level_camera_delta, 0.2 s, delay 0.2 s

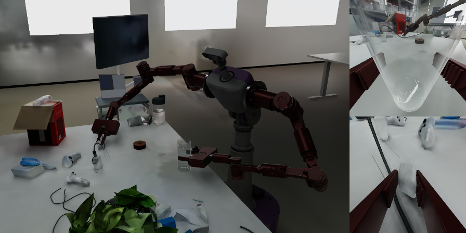R -463 850 1857, -19 57 -80, -96 4 26, 24. L 52 799 1582, -83 18 53, 53 0 84, 76. Base. Camera 888, 0 34 94, 100 0 0

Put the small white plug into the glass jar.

R517398511511523483486 L500500500500500500484 B500500500
